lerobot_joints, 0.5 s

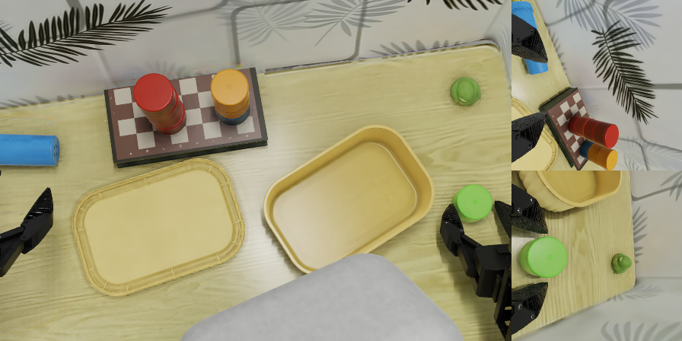R joints 54 -19 -10 -130 -26 21 -9, 261 -332 27, 75 -7 -66, -9 -100 0, 65. L joints 35 26 32 -147 21 55 -35, 364 297 197, 71 -39 -58, -48 -88 0, 65. Camera 147 24 1119, 20 -3 -98, -16 -99 0
{"right_j1.pos": 54.3, "right_j2.pos": -18.6, "right_j3.pos": -9.6, "right_j4.pos": -129.6, "right_j5.pos": -26.1, "right_j6.pos": 20.9, "right_j7.pos": -9.1, "right_grip.pos": 70, "left_j1.pos": 34.8, "left_j2.pos": 25.8, "left_j3.pos": 31.8, "left_j4.pos": -146.6, "left_j5.pos": 20.9, "left_j6.pos": 55.0, "left_j7.pos": -35.0, "left_grip.pos": 71}

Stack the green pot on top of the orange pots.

{"right_j1.pos": 55.5, "right_j2.pos": -18.8, "right_j3.pos": -11.0, "right_j4.pos": -133.3, "right_j5.pos": -27.5, "right_j6.pos": 23.7, "right_j7.pos": -9.9, "right_grip.pos": 43, "left_j1.pos": 34.8, "left_j2.pos": 25.8, "left_j3.pos": 31.8, "left_j4.pos": -146.6, "left_j5.pos": 20.9, "left_j6.pos": 55.0, "left_j7.pos": -35.0, "left_grip.pos": 72}
